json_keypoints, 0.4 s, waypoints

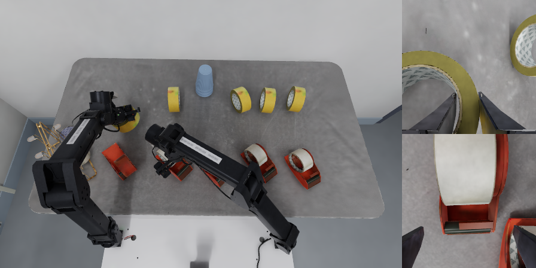R 260 80 91, 2 0 -100, 72 -70 1, 86. L 463 278 100, 56 -29 -78, 3 -93 37, 21. Camera 0 1 907, 42 -1 -91, 1 -100 1
{"right": {"points": [258.1, 79.7, 211.4, 222.0, 117.2, 90.9, 298.0, 42.8, 92.0]}, "left": {"points": [395.8, 312.8, 193.7, 463.2, 258.7, 108.0, 461.9, 296.3, 92.9]}}

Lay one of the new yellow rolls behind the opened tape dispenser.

{"right": {"points": [258.1, 79.7, 211.2, 221.5, 117.6, 90.8, 298.5, 42.4, 91.8]}, "left": {"points": [363.2, 294.3, 175.2, 440.8, 270.7, 86.2, 442.6, 290.6, 84.7]}}
